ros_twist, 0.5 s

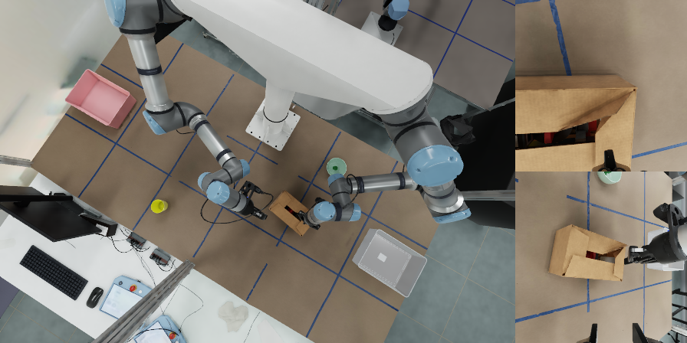R 502 207 340, 1 64 -77, 0 77 64, 42. L 431 439 167, 25 8 -96, 17 98 12, 0. Camera 445 151 1362, -10 -6 -99, -50 87 0

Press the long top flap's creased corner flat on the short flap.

right_twist: {linear: {x: 0.000, y: 0.000, z: 0.000}, angular: {x: 0.00, y: 0.00, z: 0.00}}
right_gripper: {position: 0.043}
left_twist: {linear: {x: -0.116, y: 0.014, z: -0.026}, angular: {x: -0.13, y: -0.49, z: -0.06}}
left_gripper: {position: 0.000}
